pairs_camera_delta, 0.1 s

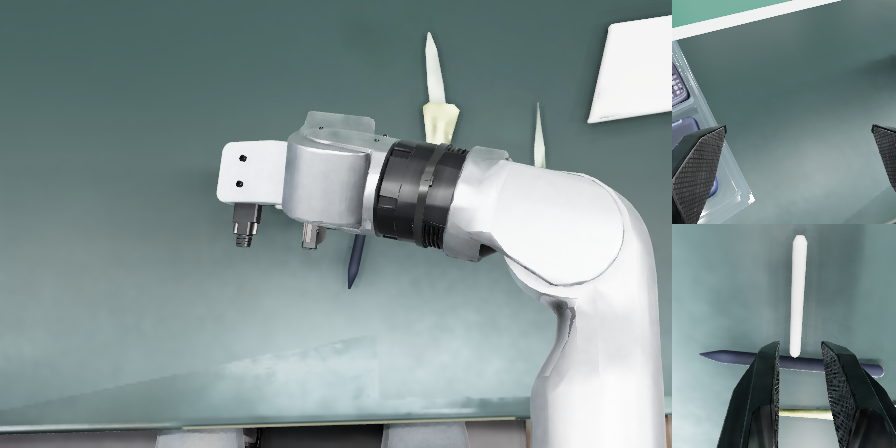R -3 -17 678, -2 15 99, 10 -98 15, 22. L -300 60 516, 28 -67 69, 94 35 -4, 82. Camera 707, 3 -14 -99

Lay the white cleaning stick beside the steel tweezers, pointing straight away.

R: position x=+1 y=+3 z=+25 grip=-1 | L: position x=+0 y=+0 z=+0 rotation rx=+0.0 ry=-0.1 rz=+0.0
